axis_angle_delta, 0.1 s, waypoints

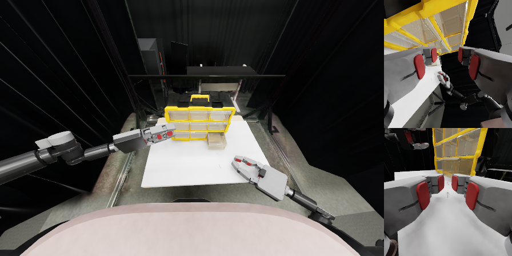R 368 -266 46, 63 77 -7, 78 -63 0, 25. L 458 98 228, 43 -90 -8, -24 -20 95, 61. Base. Camera 78 -1 679, 66 -1 -75, -1 -100 0

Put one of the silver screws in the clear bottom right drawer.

right position: 0.0 0.0 0.0; rotation: 0.75 -0.27 -0.60 0.1; gripper: 2.4
left position: 0.0 0.0 -0.2; rotation: 0.40 -0.82 0.42 0.3; gripper: 6.1
base: 0.0 0.0 0.0
